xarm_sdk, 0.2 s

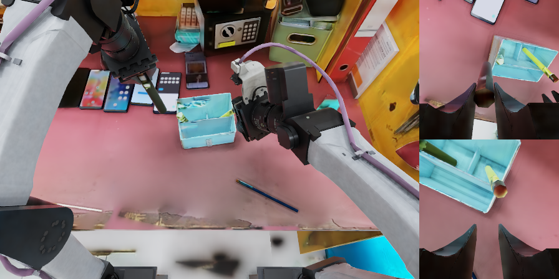R 350 -83 137, 59 42 -69, 56 -83 -3, 26. L 382 134 273, 51 6 -86, 36 -92 15, 21. Camera 31 -1 667, 46 0 -89, 0 -100 0
right.set_servo_cartesian([350.4, -83.4, 137.1, -177.8, -46.4, 32.4])
right.set_gripper_position(250)
left.set_servo_cartesian([382.0, 133.8, 272.8, 169.9, -29.1, 26.6])
left.set_gripper_position(201)

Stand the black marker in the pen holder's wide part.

right.set_servo_cartesian([335.4, -81.9, 148.4, -183.4, -44.0, 42.8])
right.set_gripper_position(247)
left.set_servo_cartesian([397.7, 122.5, 273.3, 169.4, -29.5, 31.1])
left.set_gripper_position(0)
